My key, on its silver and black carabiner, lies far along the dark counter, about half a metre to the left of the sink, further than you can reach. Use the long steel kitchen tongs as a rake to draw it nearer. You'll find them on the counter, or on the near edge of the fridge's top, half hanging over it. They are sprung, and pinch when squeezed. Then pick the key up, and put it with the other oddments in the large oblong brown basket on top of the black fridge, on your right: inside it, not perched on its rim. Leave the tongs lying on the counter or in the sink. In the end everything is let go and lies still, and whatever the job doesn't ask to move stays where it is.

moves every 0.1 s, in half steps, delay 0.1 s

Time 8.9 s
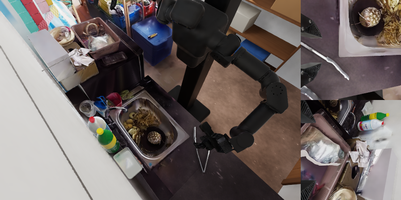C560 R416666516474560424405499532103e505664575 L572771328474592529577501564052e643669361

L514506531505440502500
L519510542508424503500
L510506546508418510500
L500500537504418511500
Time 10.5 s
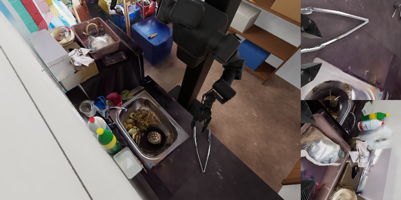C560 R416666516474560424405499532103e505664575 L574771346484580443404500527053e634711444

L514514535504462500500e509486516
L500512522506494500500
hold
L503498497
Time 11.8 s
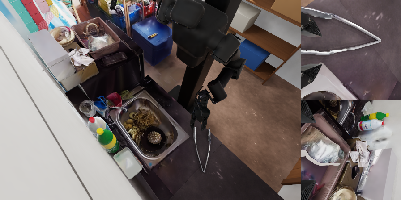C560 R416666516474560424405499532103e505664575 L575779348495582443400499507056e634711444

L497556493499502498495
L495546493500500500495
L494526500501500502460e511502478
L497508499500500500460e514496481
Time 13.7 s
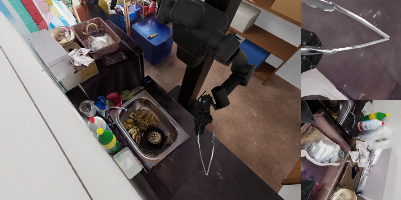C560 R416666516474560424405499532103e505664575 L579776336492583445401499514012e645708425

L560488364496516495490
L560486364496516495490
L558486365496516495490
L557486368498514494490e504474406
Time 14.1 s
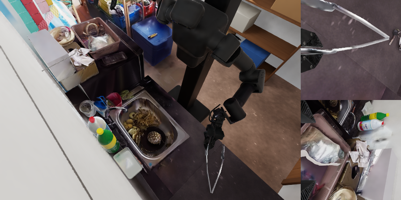C560 R416666516474560424405499532103e505664575 L590776311486583447403500526012e650703406

L558486365496514495490e497472406
L553482363495514498490
L554484366496516495490
L554484366496516495490
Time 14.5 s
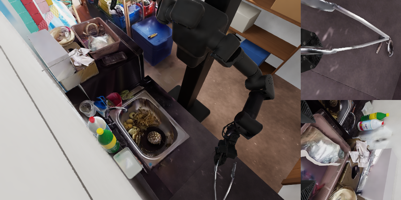C560 R416666516474560424405499532103e505664575 L601776286481584448407502537012e649695387

L553486373498516494490
L550486377498514494490
L538484401496510495490e457474429
L527482422497508497490e459488450
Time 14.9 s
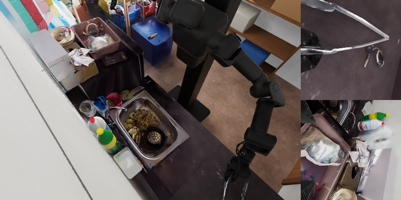C560 R416666516474560424405499532103e505664575 L612776265479584451412505547012e645686371

L504484455
L498482473
L495486487
L500492494
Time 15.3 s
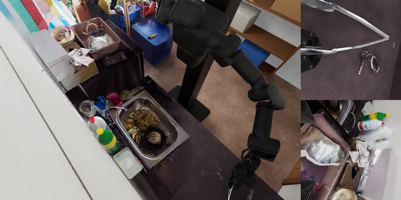C560 R416666516474560424405499532103e505664575 L613775260477584451413504549012e641685366

L500492494
L497492493
L498492494
L499494496
hold
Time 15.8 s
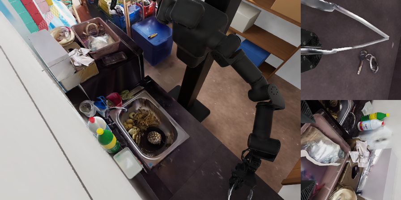C560 R416666516474560424405499532103e505664575 L613774259477584451413505549012e640685366

hold
hold
L500518489
L499538481498502501490
L495554487
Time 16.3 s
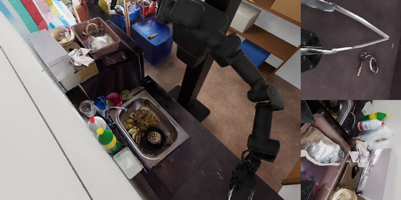C560 R416666516474560424405499532103e505664575 L614777257477583450413506550012e638687365

L493560494
L481546501503510501490
L471528503503518501490
L471508507501520502490
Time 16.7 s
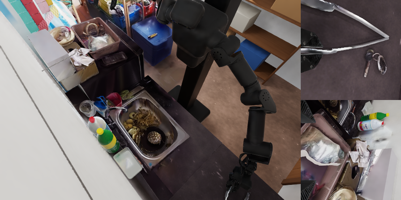C560 R416666516474560424405499532103e505664575 L611786256474584452417506556012e632691362

L474504517501522502490
L485504521502526499490
L492504523501526497490
L493504526501526497490
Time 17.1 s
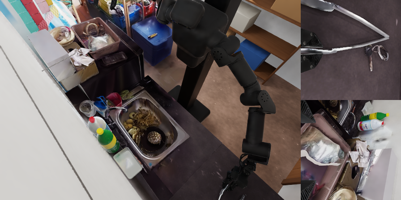C560 R416666516474560424405499532103e505664575 L607786260465584458429505570012e631690362

L491506532501528497490
L490506539501532497490
L490504545502536499490
L496506549501536497490
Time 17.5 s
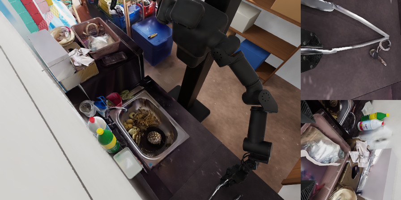C560 R416666516474560424405499532103e505664575 L603786267455583468448505585012e634689363

L502508553501534497490
L501508562503536497490
L504508565503536497490
L509506565503536497490
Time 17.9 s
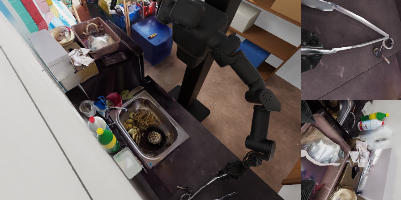C560 R416666516474560424405499532103e505664575 L602786278449584480472506596012e637688364

L515506565503536497490
L521506569501534497490e520500518
L524508570501530497490e525496520
L521508563502522499490
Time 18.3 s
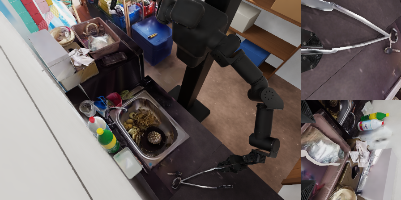C560 R416666516474560424405499532103e505664575 L604786291447584493497506600012e640686366

L523508551503518497490
L516504528501510497490
L509504512
L503504503
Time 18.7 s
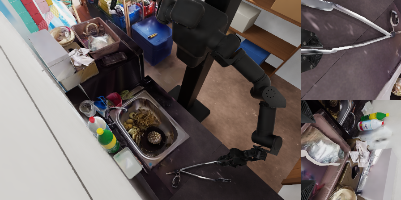C560 R416666516474560424405499532103e505664575 L606787297447585498506506600012e643685368

hold
hold
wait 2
L518500512502496499490
L534498521503494501490
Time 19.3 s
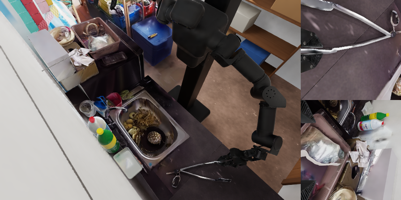C560 R416666516474560424405499532103e505664575 L607787298446584498504506600012e644685369

L546502523503494501490
L542504520503492503490
L537506518508492503490
L531508513509494505490
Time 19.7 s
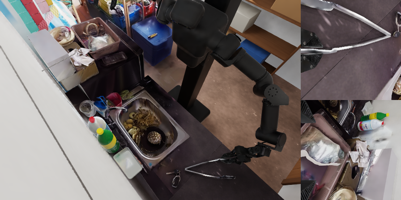C560 R416666516474560424405499532103e505664575 L616788303446584499500501600012e646685371

L512504502504496505532
L498502494499498503532
L496498495498500501526
L500500500500500500509
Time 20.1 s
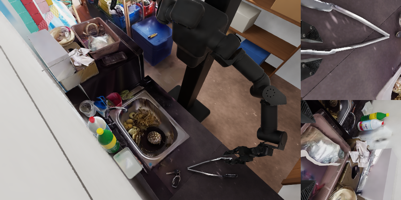C560 R416666516474560424405499532103e505664575 L617788303444583499498500600041e644687371

hold
hold
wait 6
L500474500
L500448500
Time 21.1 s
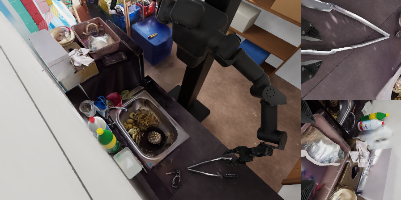C560 R416666516474560424405499532103e505664575 L616786303443582498497500600042e646684371

L489432494500494496500
L490462502502494495500
L474460510504492494500
L435476483503472497500
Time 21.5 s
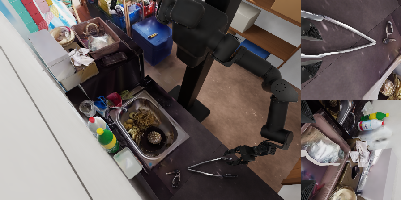C560 R416666516474560424405499532103e505664575 L612774299443582493489501599042e651672370

L398496472503464497500
L380508470504462499506
L375504462502462499506e470508469
L372502459500462500507e453504452
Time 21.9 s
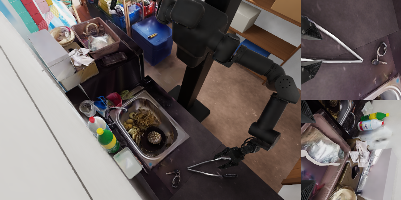C560 R416666516474560424405499532103e505664575 L592776292451585479459500591046e649666366

L366496456497464503500
L417492470497482499500
L445486470499488496500
L447498474499482498500
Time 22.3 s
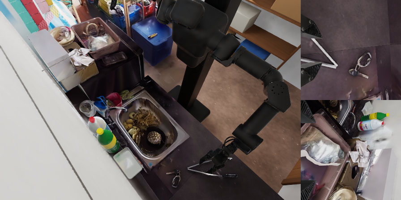C560 R416666516474560424405499532103e505664575 L572774284454582467439497579050e636661355

L429522479500478489500
L409530476503464492505
L383524471502464495505
L386530474503474497505
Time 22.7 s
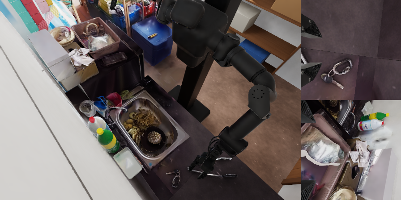C560 R416666516474560424405499532103e505664575 L555776275467584457420499560054e614656344

L391534475501484497500
L421534480500492496500
L440530489
L473520496
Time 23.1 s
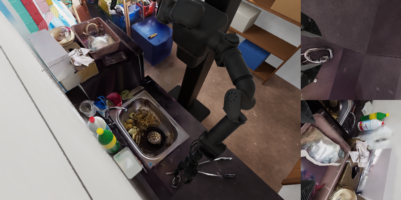C560 R416666516474560424405499532103e505664575 L538781270471585455416500554056e595661341

L488510503
L501506504
L500504504
L500502504
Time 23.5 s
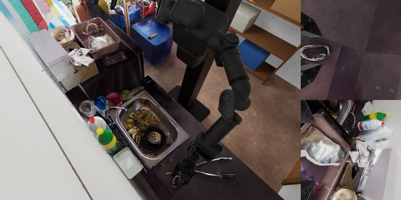C560 R416666516474560424405499532103e505664575 L536782270472585455416500554056e591664342

L499502503
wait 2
L490518497500496500500
L483536494502492499500
L483552496504494499500
L490558496
L499548498
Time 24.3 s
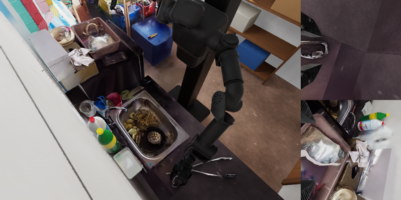C560 R416666516474560424405499532103e505664575 L533790268473585455414499550056e585670344

L503536503
L501518502499500498460
L501508502500500500460
L500504504500500500460
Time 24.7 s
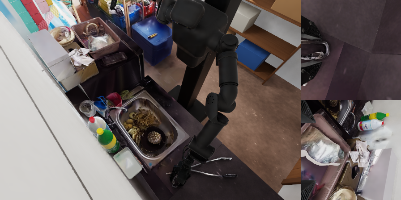C560 R416666516474560424405499532103e505664575 L533794267474585455414500550041e582675346

L502506506502500499460
L502506506502500499460
L502506506502500499460
L502506506
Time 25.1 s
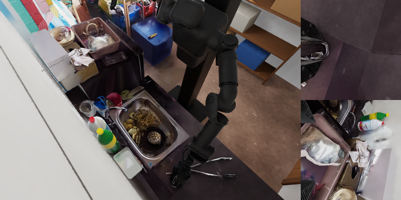C560 R416666516474560424405499532103e505664575 L533794267474585455413500550041e583674345

L502506506
L502506506
L502506506
L502506506
L502506506
L502506506
L502506506
R510502477501498497495 L502478510496500501490
R520502453500496496495 L499452513493500503490
R534502424501492493486 L491408516488504509490
R544504405503490490488 L483382522484506515490
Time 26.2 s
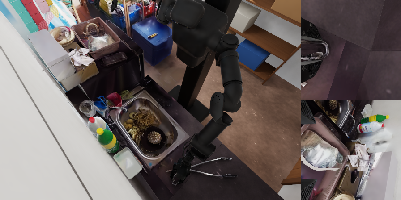C560 R420666507478561424405503530097e502663574 L532786272472583451415502552041e590667343

R550504392504488490482 L469390551486516519490
R549504390504488490487 L457406575486526519490
R546506389504490490484 L454420589488530520490
R544510388504490488489 L455424591490532519490
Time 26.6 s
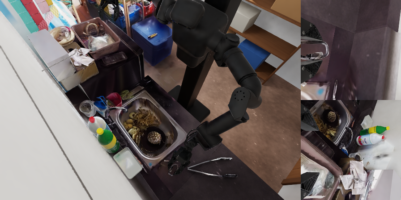C560 R430668484489564424404512524077e492661571 L524767287453573451426498567041e606656342

R541514387506490487486 L456426591492532518490
R535516389507494484491e430452465 L451424588492532518490
R532520391505496481490e435442461 L447424588491530521490e555500515
R526532393508496477493 L443426589493530520490e546506514
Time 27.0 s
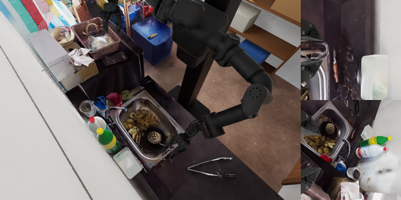C560 R438671460500567426405522520063e477654563 L514753307433563461446495584041e616653344

R524542392509498475493 L443432589495530519490
R520544389509500473495 L438430587493530520490
R519548391508502471495 L433430585493530520490
R519548391508502471500 L429432586496530521490
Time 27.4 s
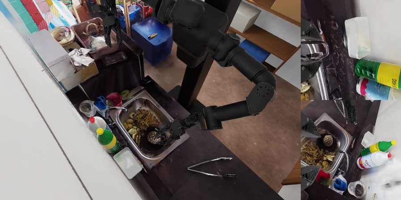C560 R443678437513569429410539521056e464646550 L501740326418552475467493594041e620654345

R521550390507502469495 L424434586496530521490
R521548390505504468500 L424440586495530519490
R519550391503504469495 L423442587497530519490
R520550393502506471500 L421442589497530519490
